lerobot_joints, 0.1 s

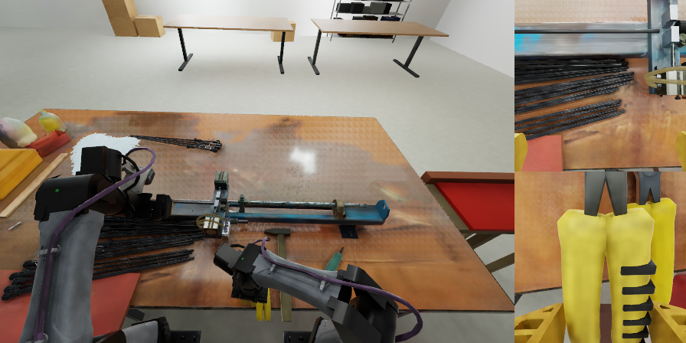R joints 58 87 56 -60 -1 66, 126 -22 73, -2 -1 -100, -14 -99 1, 49. L joints 12 76 99 -84 7 11, 273 265 319, 49 -2 -87, -2 -100 2, 93. Camera -48 -24 799, 70 -2 -72, 0 -100 3
{"right_j1.pos": 58.4, "right_j2.pos": 87.1, "right_j3.pos": 56.2, "right_j4.pos": -60.0, "right_j5.pos": -0.5, "right_j6.pos": 66.1, "right_grip.pos": 53, "left_j1.pos": 11.8, "left_j2.pos": 76.1, "left_j3.pos": 98.6, "left_j4.pos": -83.8, "left_j5.pos": 7.0, "left_j6.pos": 10.6, "left_grip.pos": 100}

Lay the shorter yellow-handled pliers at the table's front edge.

{"right_j1.pos": 66.3, "right_j2.pos": 91.3, "right_j3.pos": 60.5, "right_j4.pos": -59.7, "right_j5.pos": 0.3, "right_j6.pos": 68.5, "right_grip.pos": 6, "left_j1.pos": 11.8, "left_j2.pos": 76.1, "left_j3.pos": 98.6, "left_j4.pos": -83.8, "left_j5.pos": 7.0, "left_j6.pos": 10.6, "left_grip.pos": 100}
